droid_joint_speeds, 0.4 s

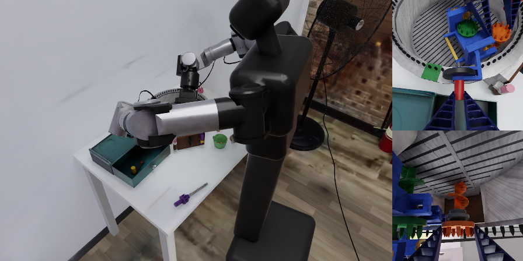R joints -60 -47 66 -69 -125 65 -8, 340 -52 105, -24 66 -71, -94 -35 -1, 45. L joints -81 56 -97 -71 -28 -44 4, 429 74 128, -2 -70 -71, -100 4 -1, 14. Camera -151 858 1044, 31 -65 -70, -90 -44 1

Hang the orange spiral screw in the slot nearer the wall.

[-0.02, 0.02, 0.01, -0.03, 0.05, -0.05, 0.03, 1.00, 0.00, 0.00, 0.00, 0.00, 0.00, 0.00, 0.00, 1.00]
